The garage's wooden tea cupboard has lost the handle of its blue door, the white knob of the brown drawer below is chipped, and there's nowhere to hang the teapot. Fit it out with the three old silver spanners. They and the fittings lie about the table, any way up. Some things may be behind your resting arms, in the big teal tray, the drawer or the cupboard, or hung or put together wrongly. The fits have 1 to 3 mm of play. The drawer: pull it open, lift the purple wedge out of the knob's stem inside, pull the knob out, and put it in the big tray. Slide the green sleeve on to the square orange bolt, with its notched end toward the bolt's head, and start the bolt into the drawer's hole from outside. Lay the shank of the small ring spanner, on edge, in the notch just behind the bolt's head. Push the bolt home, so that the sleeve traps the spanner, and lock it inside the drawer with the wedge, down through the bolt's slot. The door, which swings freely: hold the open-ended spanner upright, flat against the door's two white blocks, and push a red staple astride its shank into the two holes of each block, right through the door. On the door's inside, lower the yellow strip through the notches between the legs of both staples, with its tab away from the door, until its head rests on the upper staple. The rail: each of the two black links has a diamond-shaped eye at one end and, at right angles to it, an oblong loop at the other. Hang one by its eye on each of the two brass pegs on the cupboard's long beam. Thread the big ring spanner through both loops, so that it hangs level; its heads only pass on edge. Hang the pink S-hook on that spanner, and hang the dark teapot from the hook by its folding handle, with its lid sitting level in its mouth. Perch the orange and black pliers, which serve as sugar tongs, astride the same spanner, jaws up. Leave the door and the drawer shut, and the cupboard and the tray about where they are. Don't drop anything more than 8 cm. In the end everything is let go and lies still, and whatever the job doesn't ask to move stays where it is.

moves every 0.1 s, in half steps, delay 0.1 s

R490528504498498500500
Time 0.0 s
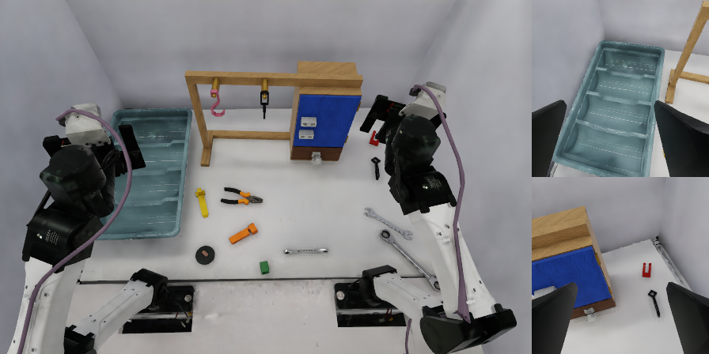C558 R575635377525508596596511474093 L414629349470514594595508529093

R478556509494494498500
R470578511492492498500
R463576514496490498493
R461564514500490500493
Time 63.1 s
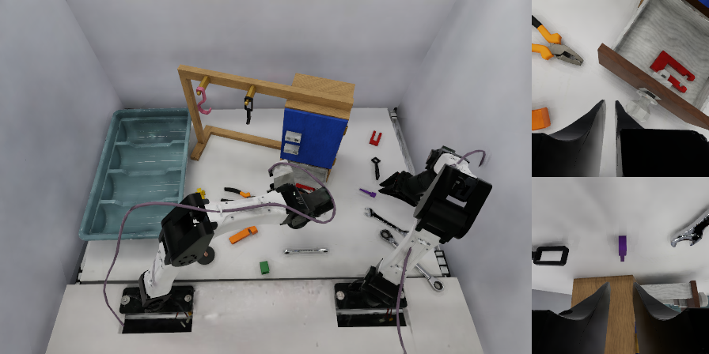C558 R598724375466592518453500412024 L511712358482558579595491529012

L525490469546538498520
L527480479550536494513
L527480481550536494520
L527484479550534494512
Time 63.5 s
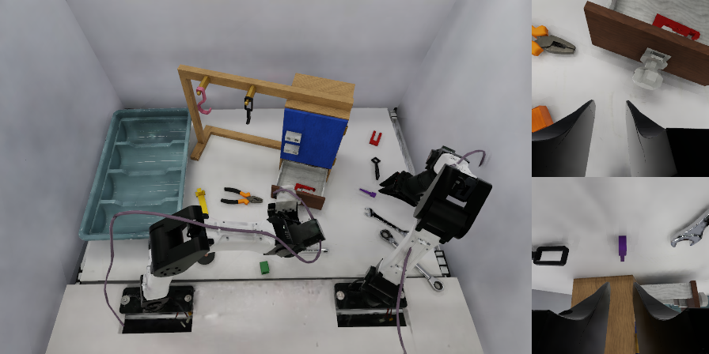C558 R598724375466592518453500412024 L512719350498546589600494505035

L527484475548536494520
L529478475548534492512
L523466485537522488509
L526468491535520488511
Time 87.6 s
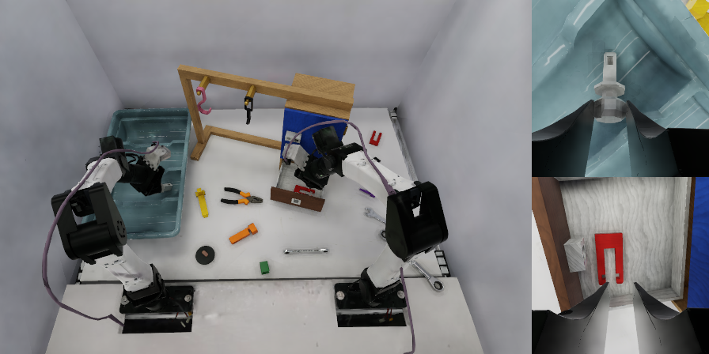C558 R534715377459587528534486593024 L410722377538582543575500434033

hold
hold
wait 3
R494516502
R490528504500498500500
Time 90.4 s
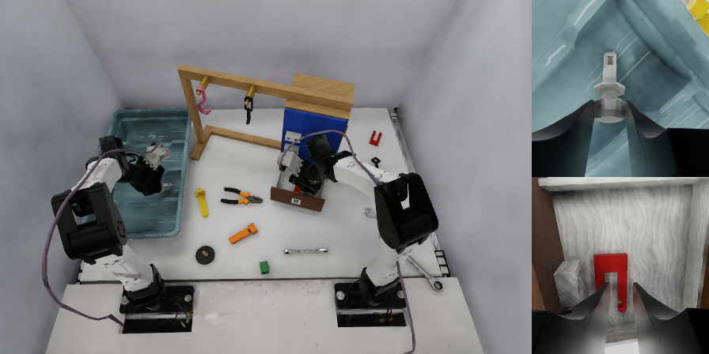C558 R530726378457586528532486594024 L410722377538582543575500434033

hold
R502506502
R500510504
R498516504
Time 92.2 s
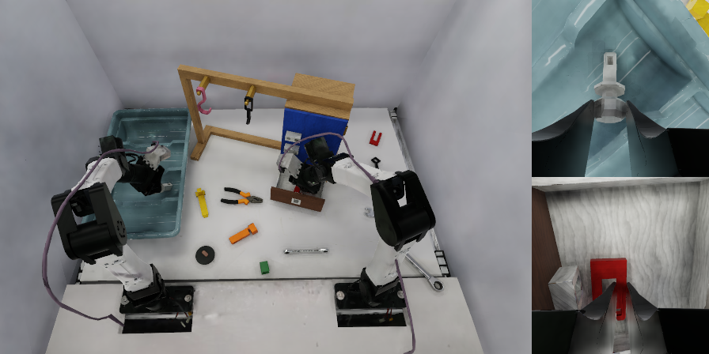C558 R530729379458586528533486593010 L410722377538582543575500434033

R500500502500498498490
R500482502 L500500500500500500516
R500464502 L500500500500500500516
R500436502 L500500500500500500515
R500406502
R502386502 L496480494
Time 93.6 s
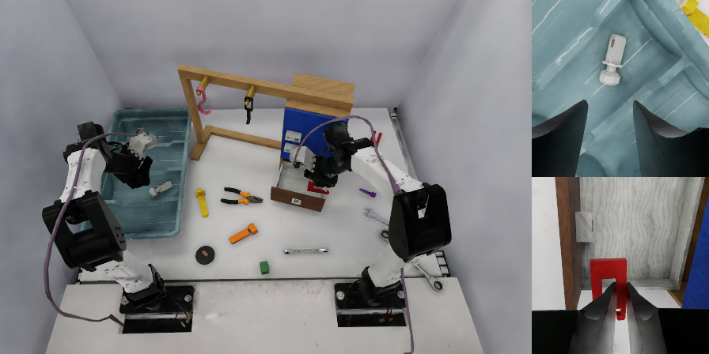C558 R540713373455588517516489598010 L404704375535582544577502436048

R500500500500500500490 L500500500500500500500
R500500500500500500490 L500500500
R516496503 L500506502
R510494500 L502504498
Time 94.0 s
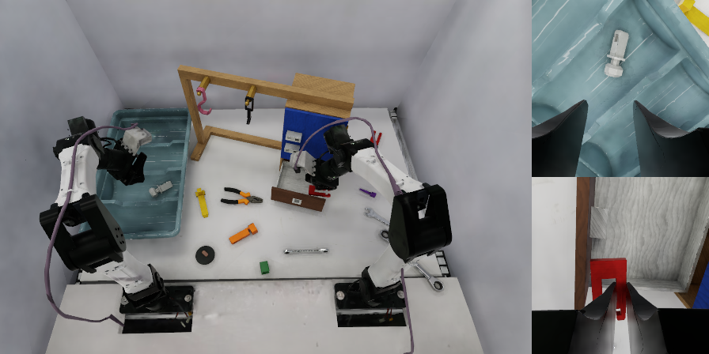C558 R540714372455588515513490599010 L402700374535582545577503436048

R506494498
R506494498 L500502500
R506494498 L500500500500500500500
R506494498
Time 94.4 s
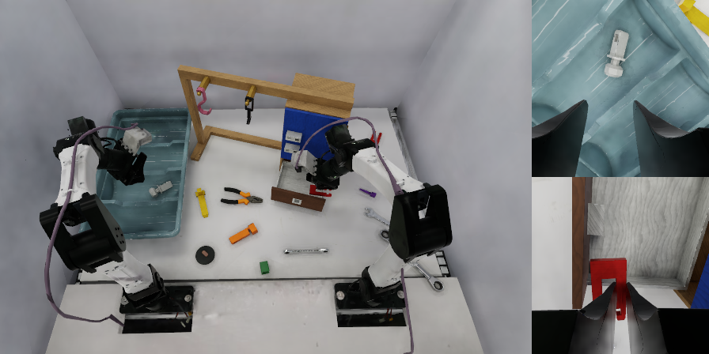C558 R541714372456588515514490599010 L402700375535582545577503436048

R506494498
R504494498
R502494496
R502494496
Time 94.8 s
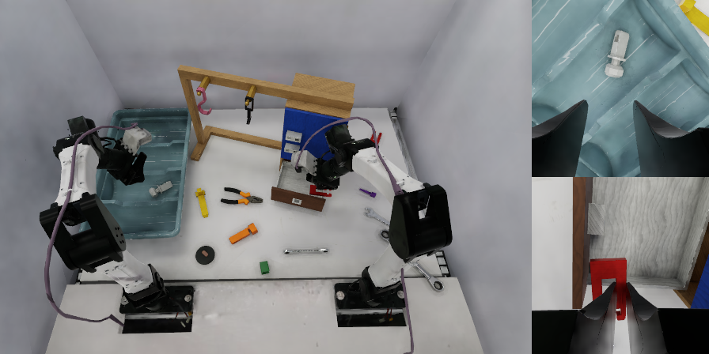C558 R541714372456588515513490599010 L402699375535582545577503436048

R502494498
R502494498
R502494498
R502494498
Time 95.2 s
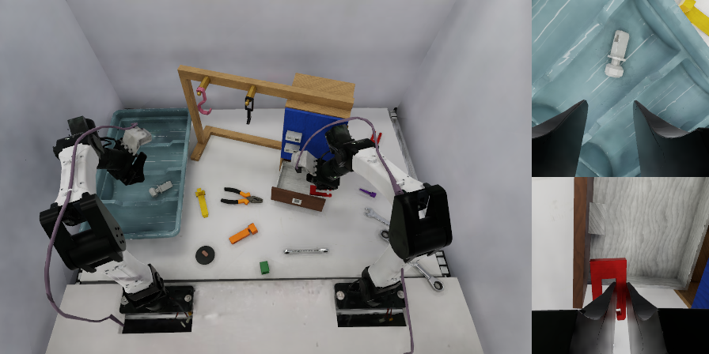C558 R541714371456588515513490599010 L402699375535582545577503436048

R502494498
R502494498
R502494498
R502494498
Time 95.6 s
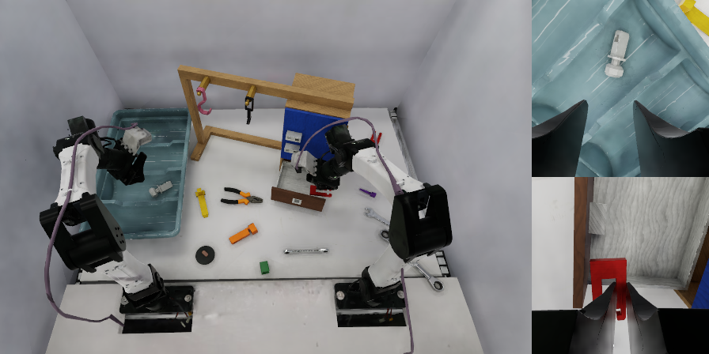C558 R541714371456589514513490599010 L402699375535582545577503436048

R500494500
R498494500
R498494500
R498494502
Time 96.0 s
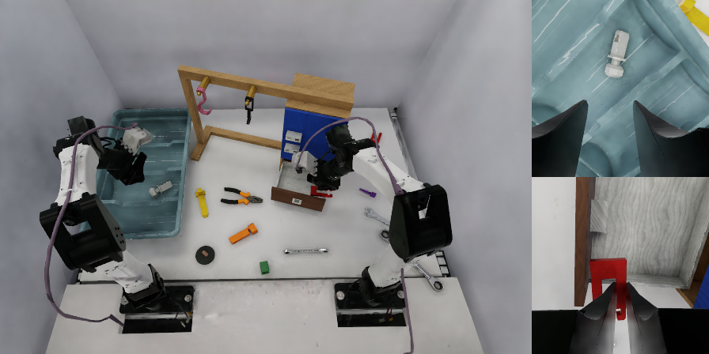C558 R541714371456589514513491599010 L402700375535582545577503436048

R498494502
R498494502
R498494502
R496494502
R496494502
R496494502
R496494502
R496494502
R496494502
R498496500
R498498500
R500500500500500500490
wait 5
R497486488
R493472476
R492456458
R491444444502498502490
R520460447500492504490
R554484459498488504490
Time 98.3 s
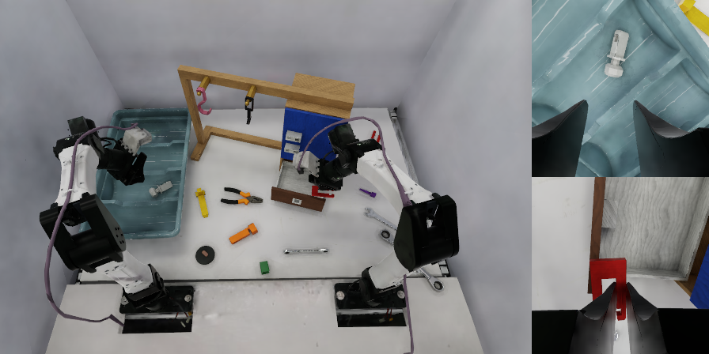C558 R541707367455588516511488599010 L402700375535582545577503436048

R571510471492486504490
R579542484488484503490
R568558491486480503490
R558566497486478503490
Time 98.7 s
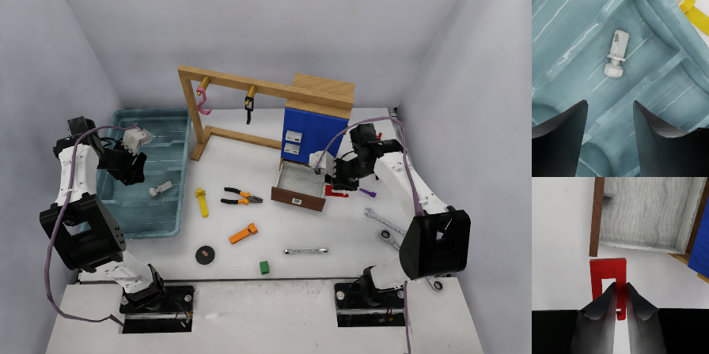C558 R552704366453586517510486599010 L402700375535582545577503436048

R542586502486478503490
R528596505488478503490
R512594505492480502490
R504592508496484502490
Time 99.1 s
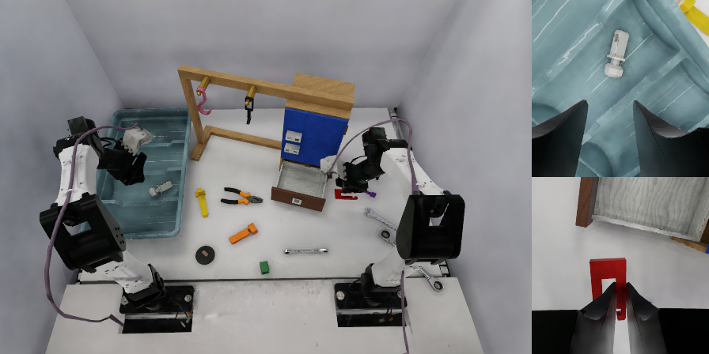C558 R560714367452587509502491600010 L402700375535582545577503436048

R500582508498488502490
R498572506500492502490
R498566502
R496558498
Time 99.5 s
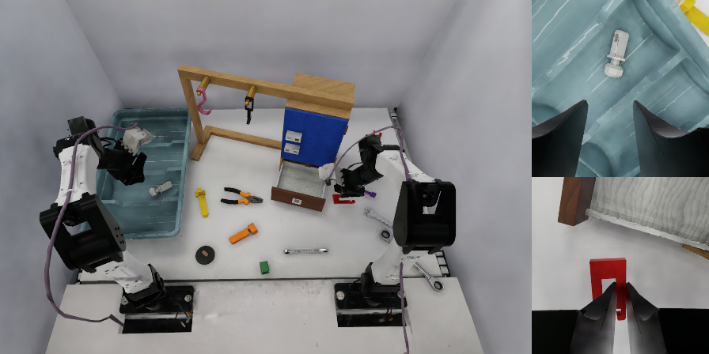C558 R561724369452587506497491600010 L402700375535582545577503436048

R498552496
R498548496
R498544492
R498542490494500502490
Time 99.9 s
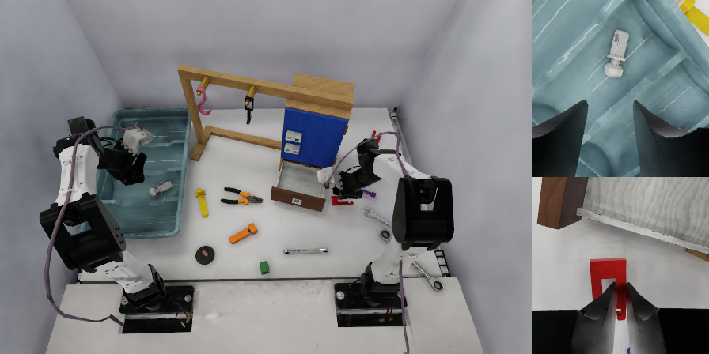C558 R561728370452587507496489599010 L402700375535582545577503436048

R497542488494500502490
R497542486492500502490
R497540486492500502490
R497534486492500502490
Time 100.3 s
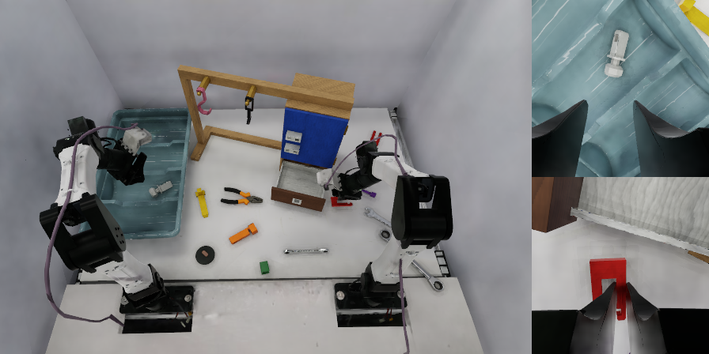C558 R561731370452587508496489599010 L402700375535582545577503436048

R497528484492500502490
R497526484492500502490
R497526482490500502490
R497526480490500502490
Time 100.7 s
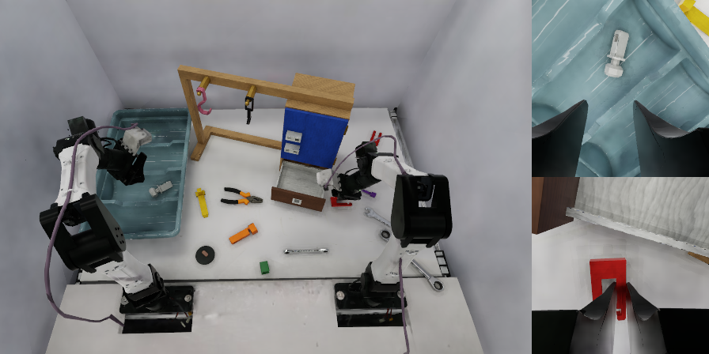C558 R561732371452587508496488599010 L402700375535582545577503436048

R497526480490500502490
R497524480490500502490
R497524480490500502490
R497524480490500502490
R497524480490500502490
R497524480490500502490
R497522482492500502490
R497516488
R498506496
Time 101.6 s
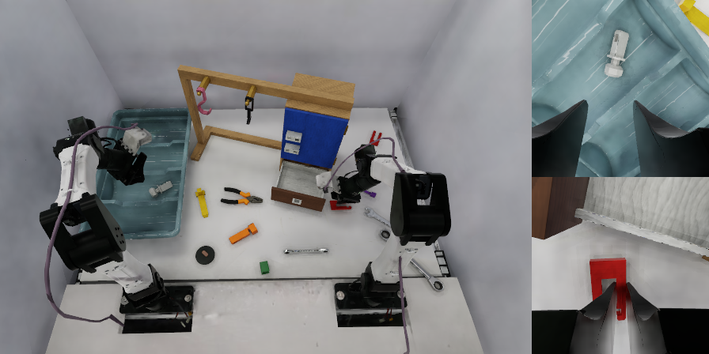C558 R561735369451587505496492600010 L402700375535582545577503436048

hold
hold
hold
hold
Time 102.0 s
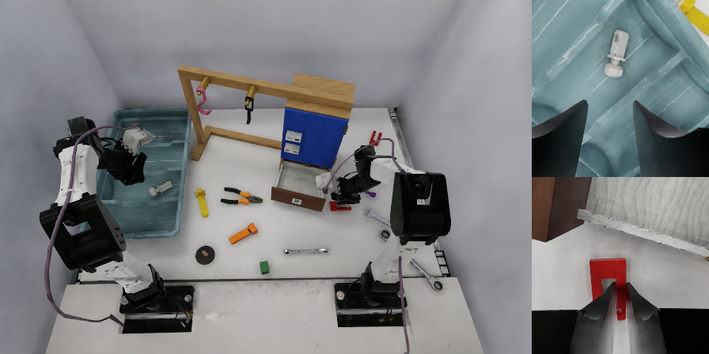C558 R560735368451587505496492600010 L402700375535582545577503436048

hold
R500500500500500500514
R500500500500500500510
R500500500500500500509
hold
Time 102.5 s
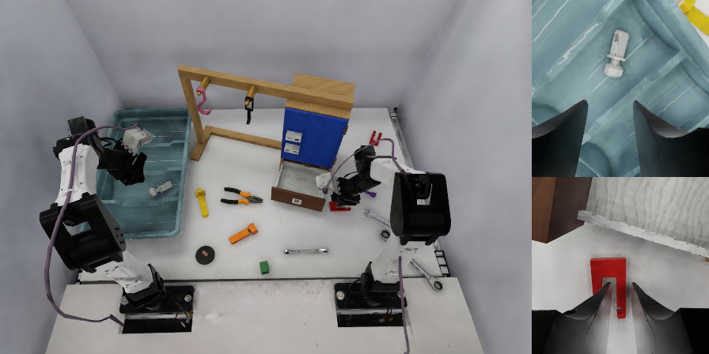C558 R560735368451587505496492600020 L402700375535582545577503436048

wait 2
R506480500
R512460497
R510426492500498498500
R506390492504496496500
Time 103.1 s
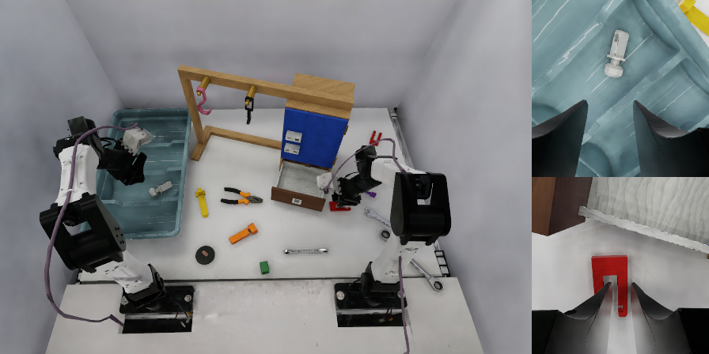C558 R561734368451587504497493600019 L402700375535582545577503436048

R467372482510488492509
R434376465511482485509
R414408452507480482515
R412434454503484478509
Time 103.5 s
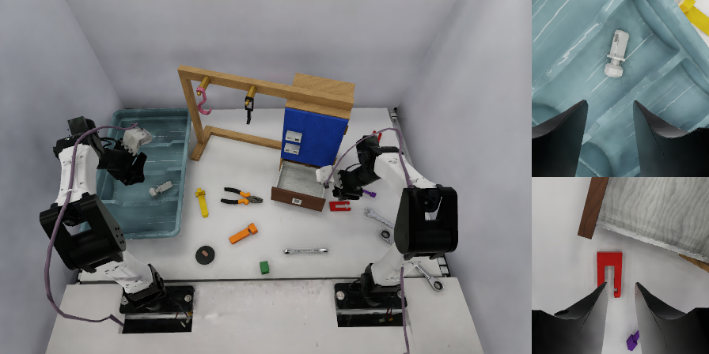C558 R555719366451587506489488599029 L402700375535582545577503436048

R429448469503492476506
R459458488505502480500
R458460494507502480508
R450460496509502480508
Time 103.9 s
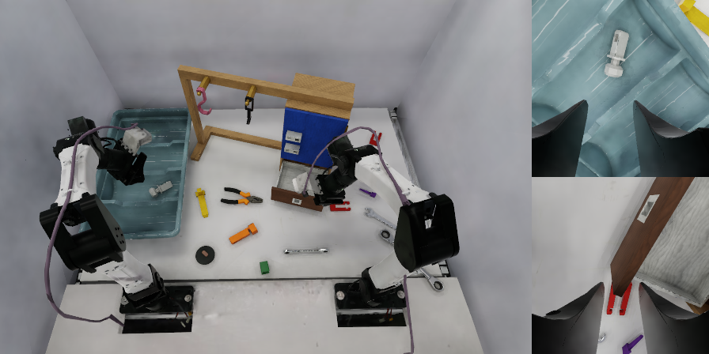C558 R542714359458591500477490597037 L402700375535582545577503436048

R432456495511496477506
R444464499509498482500
R448476500507500480508
R448486498505502478508
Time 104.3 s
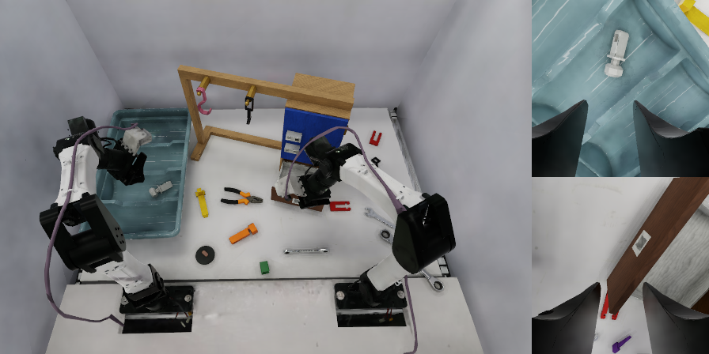C558 R531710357463593500470488595045 L402700375535582545577503436048

R432484499507498476506
R442482499509498480500
R446486499509500480500
R446488499509502478500
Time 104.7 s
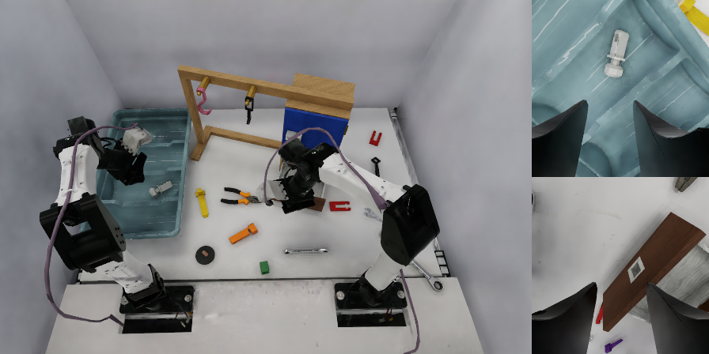C558 R520710355471596498464491593051 L402700375535582545577503436048

R428490495511498475500
R442490497509498482500
R448492492509498480500
R448492490509500480500
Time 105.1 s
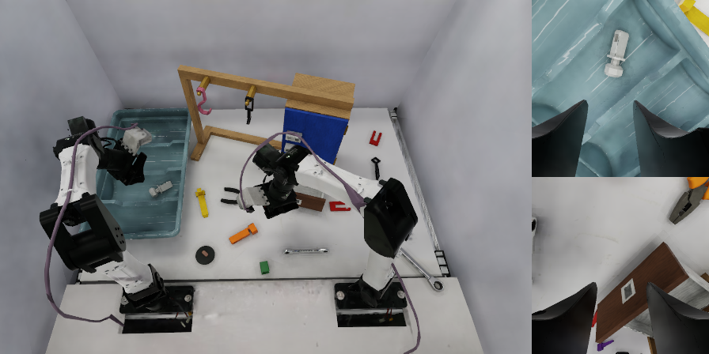C558 R509711352479598498458493591051 L402700375535582545577503436048

R429492487511496477500
R443496487511496481500
R451500478509498478500
R455498478511498477500
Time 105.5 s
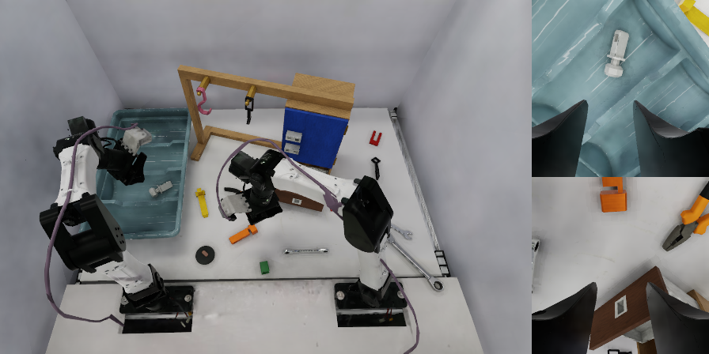C558 R499713349486599497453496588051 L402700375535582545577503436048

R441498475513496475500
R436506463511494475500
R450506460511496475500
R464502468511498477500
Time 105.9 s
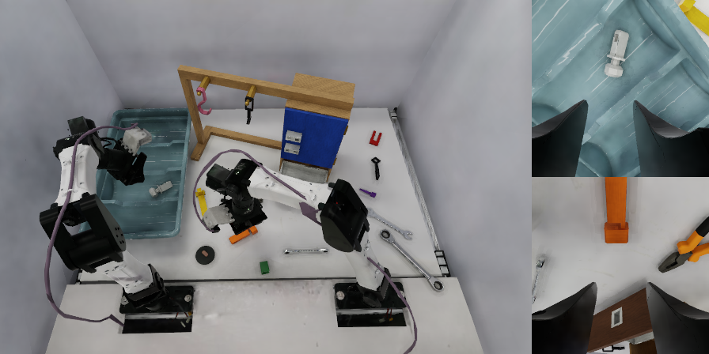C558 R488716344495600498448499585051 L402700375535582545577503436048

R477496477511500479500
R485492487511502485500
R496498494511502487500
R502502500512502491500
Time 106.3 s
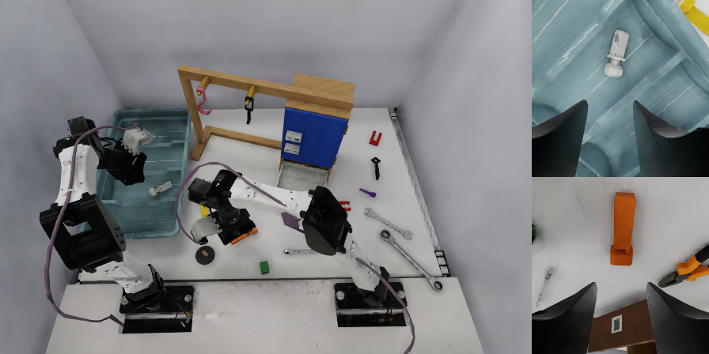C558 R482718339502600498446503584051 L402700375535582545577503436048

R502504506512502493500
R500508506510502494500
R502514504510502494500
R502518502510502494500
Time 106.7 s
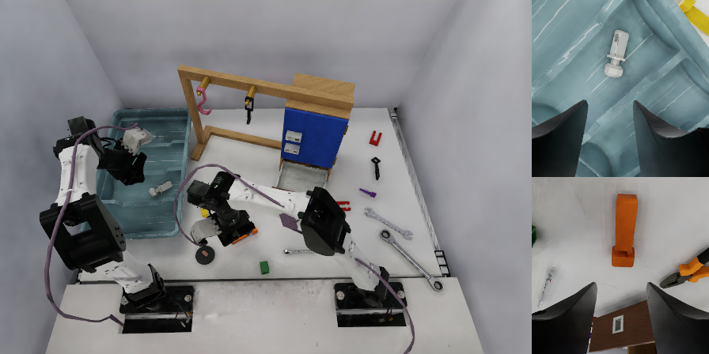C558 R483719339504600499446503584051 L402700375535582545577503436048

R500518502510502494500
R500512502510500496500
R498506504510500496500
R500504504510500496500
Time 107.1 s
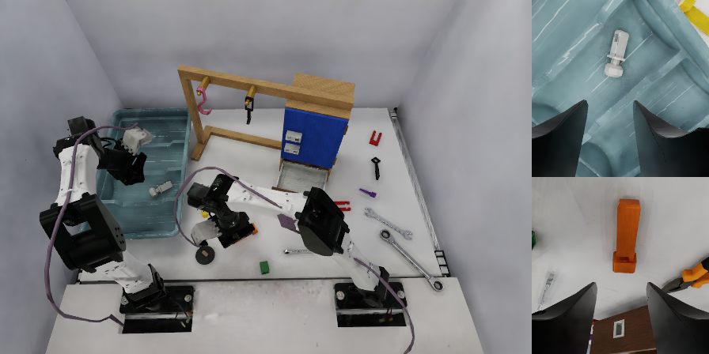C558 R483722339505600498446504584051 L402700375535582545577503436048

R500500504510500496500
R500500506510500496500
R500500504510500496500
R500500504510500496500
R500500504510500496500
R500500504510500496500
R500500504510500496500
R500498504510500496500
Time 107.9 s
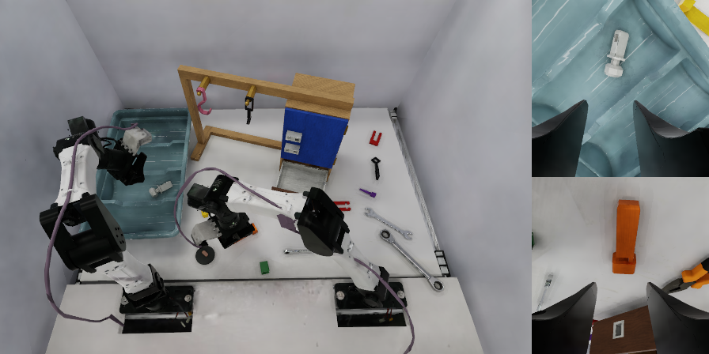C558 R483722339505600499446503584051 L402700375535582545577503436048

R502498504508502498500
R502498506
R502498506
R502498504
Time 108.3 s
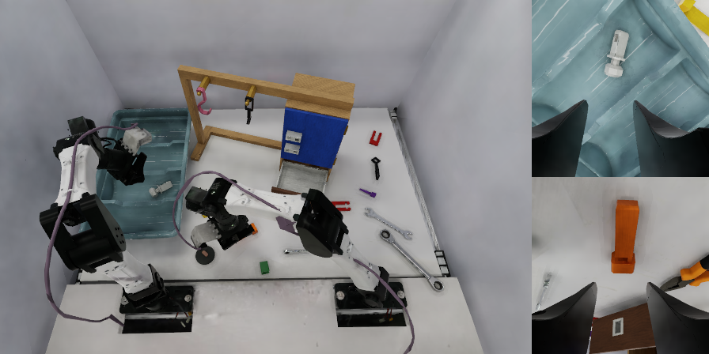C558 R482723339506600502446501584051 L402700375535582545577503436048

R502498502
R502498502
R504498502
R502498502
R504498502
R504496502
R502496502
R502496502
R502496502
R502496502
R502496502
R502512504500504498494
R502526504500506498494
R502536504500508498495
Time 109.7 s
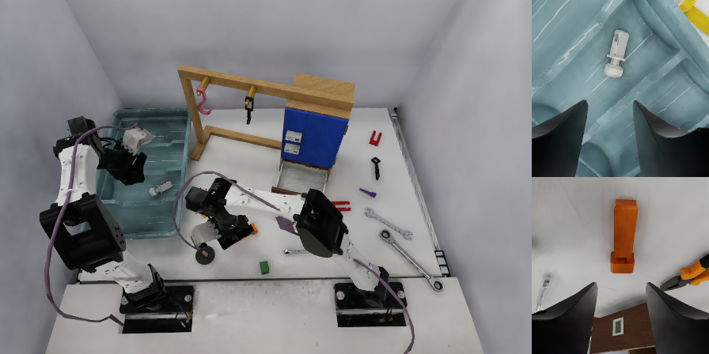C558 R482723339506600503447501585048 L402700375535582545577503436048

R502538504500508498500
R500532506500506500500
R498524506
R500522506
